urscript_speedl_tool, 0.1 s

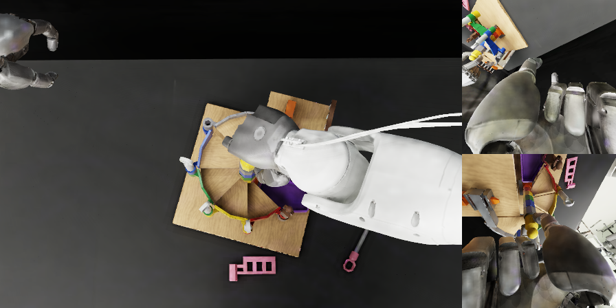R 34 826 159, 0 100 0, 57 0 -82, 23, tips -48 -79 195, -45 -111 196, -26 -77 96, -8 -80 90, 10 -86 79. L -292 779 311, 26 97 3, -10 0 100, 38, tips -50 72 195, -48 119 196, -25 79 99, -6 81 93, 14 87 84. Camera 1030, 0 98 20, 100 0 0

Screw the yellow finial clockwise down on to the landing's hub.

speedl(in_tool([-0.003, 0.005, 0.017, -0.03, 0.01, 1.18]), a=5) # right
rq_move(255) # right
set_thumb([0.000, 0.000, 0.000]) # right
set_index([0.000, 0.000, 0.000]) # right
set_middle([0.000, 0.000, 0.000]) # right
set_ring([0.000, 0.000, 0.000]) # right
set_little([0.000, 0.000, 0.000]) # right
speedl(in_tool([0.000, 0.000, 0.000, 0.00, 0.00, 0.00]), a=5) # left
rq_move(148) # left
set_thumb([0.000, 0.000, 0.000]) # left
set_index([0.000, 0.000, 0.000]) # left
set_middle([0.000, 0.000, 0.000]) # left
set_ring([0.000, 0.000, 0.000]) # left
set_little([0.000, 0.000, 0.000]) # left
